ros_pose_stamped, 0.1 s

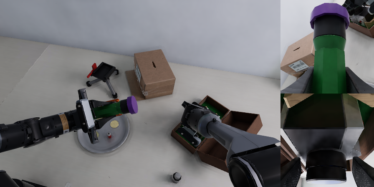R 413 -215 63, 55 -33 -77, 51 86 0, 65. L 283 107 184, 70 -63 -34, -68 -42 -60, 36. Camera 1 -67 688, 58 15 -80, 25 -97 0
right_pose: {position: {x: 0.4129, y: -0.2147, z: 0.0632}, orientation: {x: 0.251, y: 0.907, z: -0.093, w: 0.327}}
right_gripper: {position: 0.0653}
left_pose: {position: {x: 0.2827, y: 0.1073, z: 0.1840}, orientation: {x: 0.618, y: -0.537, z: 0.574, w: 0.013}}
left_gripper: {position: 0.0360}

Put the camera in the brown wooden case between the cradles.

right_pose: {position: {x: 0.4044, y: -0.2099, z: 0.0948}, orientation: {x: 0.252, y: 0.906, z: -0.095, w: 0.328}}
right_gripper: {position: 0.0668}
left_gripper: {position: 0.0000}
